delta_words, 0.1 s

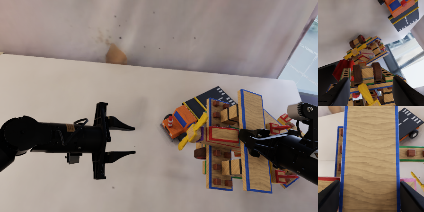R 214 409 227, -29 64 71, 92 40 2, 63. L -73 453 244, 78 57 27, -3 -40 92, 49. Camera 733, 0 79 61, 100 0 0

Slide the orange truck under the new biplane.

R right 2 up 1 away 3 tipaway 1 close 41 L right 6 down 4 away 9 tipaway 9 cw 8 tipleft 6 open 1
